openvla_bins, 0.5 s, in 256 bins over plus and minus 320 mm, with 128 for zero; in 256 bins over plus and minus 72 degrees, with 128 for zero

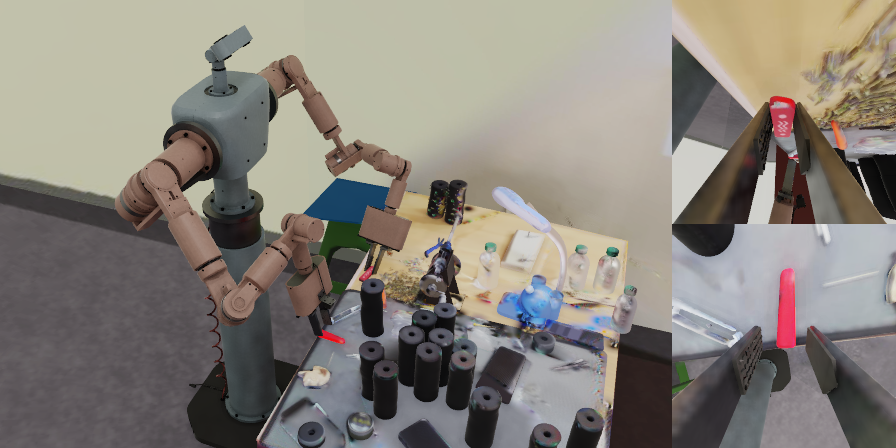R -37 281 1810, 23 87 44, -48 50 -72, 42. L 109 139 2036, -30 95 11, 82 32 -47, 19. Camera 1293, 0 -83 -56

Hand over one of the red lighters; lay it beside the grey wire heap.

129 133 130 128 128 128 0 129 130 129 127 128 128 105
